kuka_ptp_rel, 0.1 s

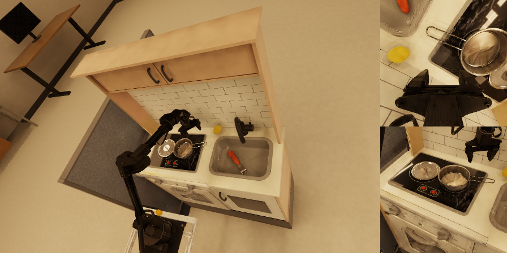R joints -8 32 -12 10 61 -47, 425 -39 137, 15 10 -98, -56 83 0, 55. Camera -11 -499 844, 47 50 -73, 25 -87 -43

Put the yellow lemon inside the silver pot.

PTP_REL {A1 -0.96, A2 0.36, A3 -0.61, A4 0.49, A5 -0.64, A6 0.65}
GRIP(55.0)
